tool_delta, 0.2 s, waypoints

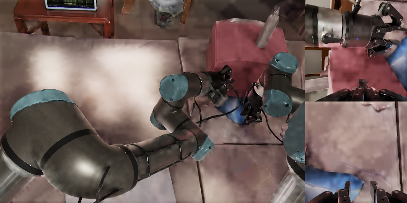R 455 828 564, 0 100 0, 0 0 -100, 38. L 357 688 630, 78 38 50, -32 93 -21, 0. Camera 868, 9 80 59, 99 -11 0

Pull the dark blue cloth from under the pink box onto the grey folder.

R500499501500500500499 L502502538500500500501
